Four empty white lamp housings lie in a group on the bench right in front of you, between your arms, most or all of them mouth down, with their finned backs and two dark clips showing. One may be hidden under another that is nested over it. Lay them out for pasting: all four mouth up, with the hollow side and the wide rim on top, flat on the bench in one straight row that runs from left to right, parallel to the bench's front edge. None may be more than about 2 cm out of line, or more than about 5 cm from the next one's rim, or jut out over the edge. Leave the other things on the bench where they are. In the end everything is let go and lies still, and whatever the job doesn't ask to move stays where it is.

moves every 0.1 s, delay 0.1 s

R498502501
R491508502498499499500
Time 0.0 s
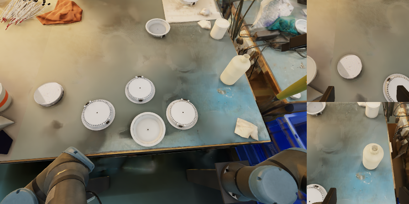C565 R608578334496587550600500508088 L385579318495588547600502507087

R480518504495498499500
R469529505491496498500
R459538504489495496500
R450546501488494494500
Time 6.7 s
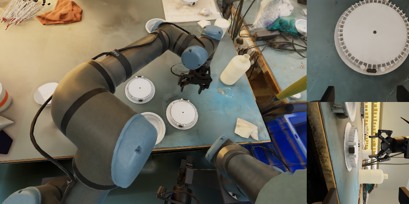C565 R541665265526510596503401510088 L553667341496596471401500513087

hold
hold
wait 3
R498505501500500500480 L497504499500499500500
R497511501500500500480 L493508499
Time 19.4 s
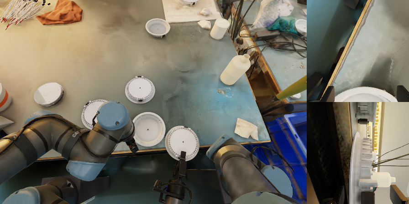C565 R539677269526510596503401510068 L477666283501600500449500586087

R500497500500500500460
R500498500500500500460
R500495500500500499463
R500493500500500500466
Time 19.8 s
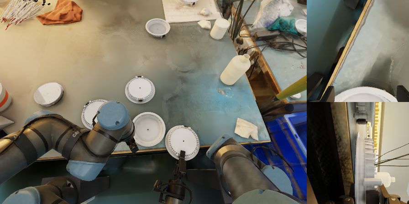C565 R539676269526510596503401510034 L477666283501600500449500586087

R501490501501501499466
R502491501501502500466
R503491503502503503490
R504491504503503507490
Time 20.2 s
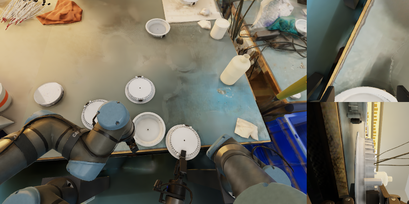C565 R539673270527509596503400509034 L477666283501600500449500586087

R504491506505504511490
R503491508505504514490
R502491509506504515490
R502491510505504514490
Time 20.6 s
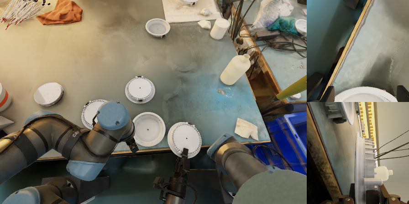C565 R540669272530508595517402503034 L477666283501600500449500586087

R502491511506504512490
R501492511505504512490
R500492512506504512490
R500492512506504513490
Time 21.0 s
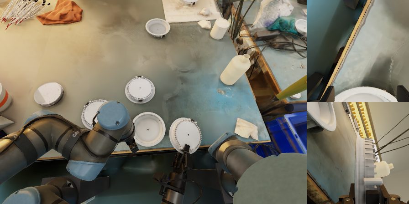C565 R541666276533506594533406494034 L477666283501600500449500586087

R499492513506503513490
R498492513506503513490
R498492513506503513490
R498492512506504513490
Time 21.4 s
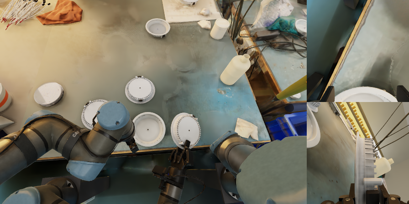C565 R541663281536505593548413486034 L477666283501600500449500586087

R499495508504502509490
R498496507504502508490
R498496508505502508490
R498495508505503509490
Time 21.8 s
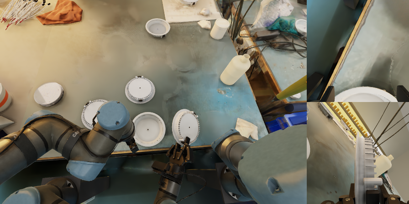C565 R540661284539504592558421479034 L477666283501600500449500586087

R498494509506503511490
R497494510507503514490
R496493511509503518490
R496493510510503519490
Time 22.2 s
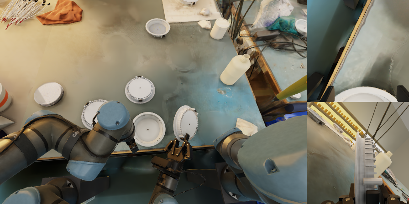C565 R539659287541502591568433470034 L477666283501600500449500586087

R496493509510503519490
R496493508510503519490
R498493507510503519490
R499493506511503519490
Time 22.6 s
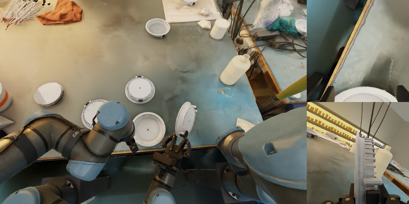C565 R538657290544501590581456460034 L477666283501600500449500586087

R500496503517502533490
R500499501524501547490
R500500500529500557490
R500500500529500557490
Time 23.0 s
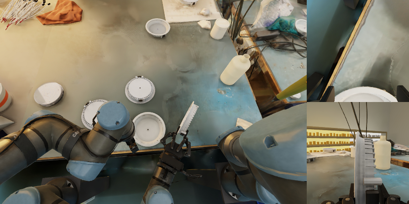C565 R538655292546500589588508454034 L477666283501600500449500586087

R500500500529500557490
R501500500529500557490
R500500501529500557490
R500500501529500556490
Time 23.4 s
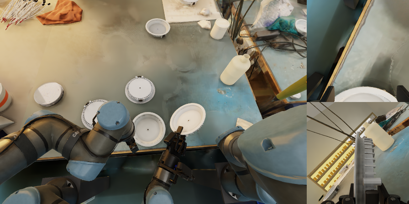C565 R538655291546501589554579471034 L477666283501600500449500586087

R500500500519500535490
R500500500508501514490
hold
hold
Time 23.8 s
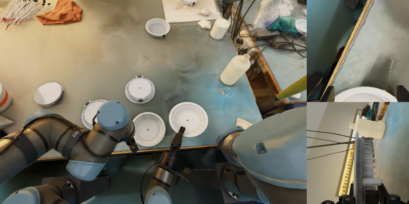C565 R538655292546500589518598491034 L477666283501600500449500586087

hold
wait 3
R506501506498502502490
R521504522494507506490
R542508542489514512490
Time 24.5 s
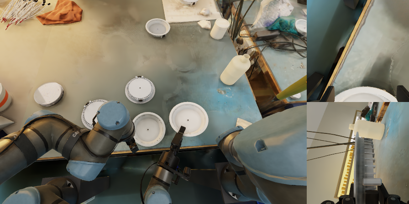C565 R539656293548502588517598489034 L477666283501600500449500586087

R561512554486519517490
R574514556485522521490
R579514550488522523490
R576513540491521523490
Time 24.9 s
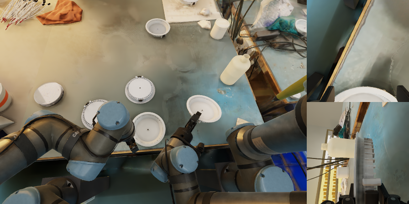C565 R562660311564528572491595472034 L477666283501600500449500586087

R564510527495516519490
R542506515497510513490
R518503507499504506490
R504501502
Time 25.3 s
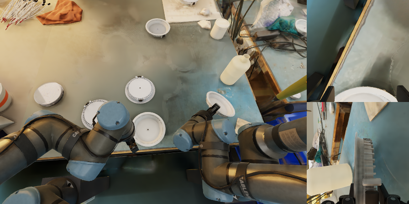C565 R583664320568547557465589470034 L477666283501600500449500586087

hold
hold
hold
hold
R498506499501500500514
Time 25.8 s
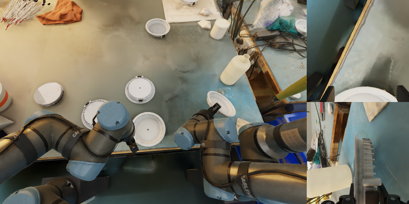C565 R583664321568547556464588470034 L477666283501600500449500586087

R497512498501500500512
R497515498500500500512
R497514497500500500509
R495514496
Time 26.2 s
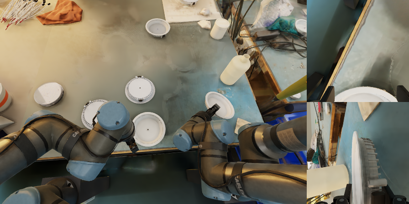C565 R582668320568547556464588470046 L477666283501600500449500586087

R495513495
R493509493
R490504491
R487502490
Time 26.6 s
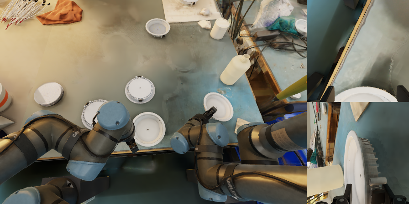C565 R580672318568547557464588470046 L477666283501600500449500586087

R487501490
R489500491
R490500491
R491500493
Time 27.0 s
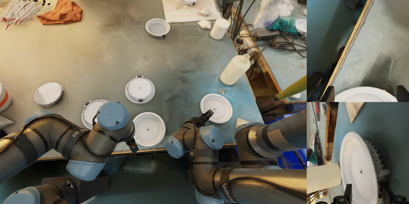C565 R576672314568547557464588470046 L477666283501600500449500586087

R491497493
R490493492
R492488494
R495486496
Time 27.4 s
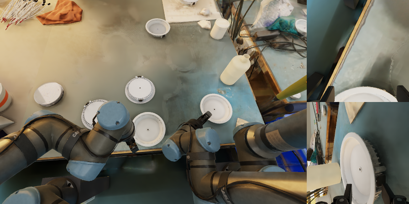C565 R573670312568547557464589470046 L477666283501600500449500586087

R497484498
R497484497
R497490498
R499496499
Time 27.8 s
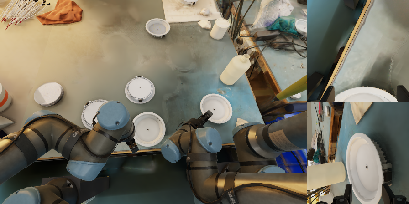C565 R572665311568547557464588470046 L477666283501600500449500586087

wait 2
R495500500500498500500
R485500498502494498500
R469500495504487497500
R454499489507480495500
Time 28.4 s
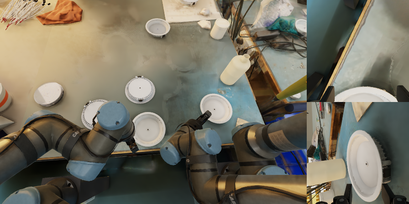C565 R568664310566545560467589470046 L477666283501600500449500586087

R441499482508474495500
R431499472510469494500
R425500462511466495500
R423501451512463496500
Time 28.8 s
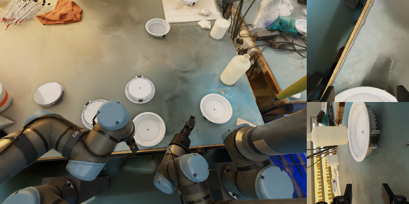C565 R546664303544533583483594471046 L477666283501600500449500586087

R425502441511463497500
R432503433511463498500
R441504429510465499500
R452505430509468500500
